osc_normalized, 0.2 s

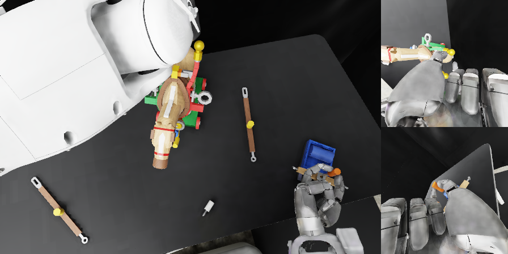R 285 -325 128, 49 -86 11, -87 -49 0, 11, tips -36 -91 190, -35 -109 191, -18 -80 94, 2 -81 88, 23 -81 82. L 590 23 340, 53 36 -76, 58 -82 1, 32, tips -41 80 195, -40 119 195, -17 77 97, 3 78 91, 24 78 85. Camera 265 36 727, 33 -7 -94, -21 -98 0

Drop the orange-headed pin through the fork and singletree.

[0.004, 0.005, -0.006, -0.014, -0.014, 0.001, 1.00, 0.000, 0.000, 0.000, 0.000, 0.000, 0.000, 0.000, 0.000, 0.000, 0.000, 0.000, 0.000, 0.000, 0.000, 0.000, 0.000, 0.000, 0.000, 0.000, 0.000, 0.000, 0.31, 0.000, 0.000, 0.000, 0.000, 0.000, 0.000, 0.000, 0.000, 0.000, 0.000, 0.000, 0.000, 0.000, 0.000, 0.000]
